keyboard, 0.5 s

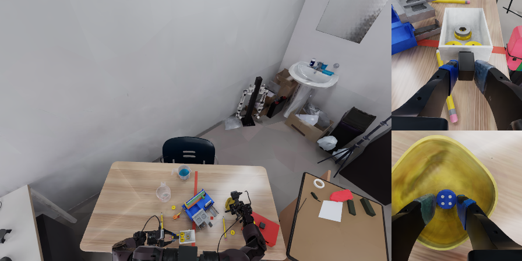R 260 1211 417, -12 90 42, 96 -1 28, 21. L -105 1170 230, 96 25 8, 8 0 -100, 16. Camera 1238, 1 74 67, 100 -1 0

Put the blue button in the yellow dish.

R> d1 s1 z15 L> x16
